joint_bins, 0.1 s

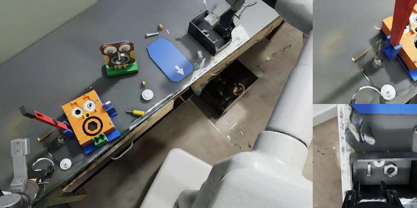R joints 27 92 -53 -58 20 -16 71, 265 -647 84, 5 13 -99, 93 -38 -1, 43. L joints -67 44 78 -82 -45 49 -26, 564 164 100, 38 -31 -87, -80 -59 -14, 49. Camera 193 22 965, 16 -28 -95, -87 -49 0

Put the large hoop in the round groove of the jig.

128 128 128 128 128 128 128 159 136 123 118 118 125 135 137 255
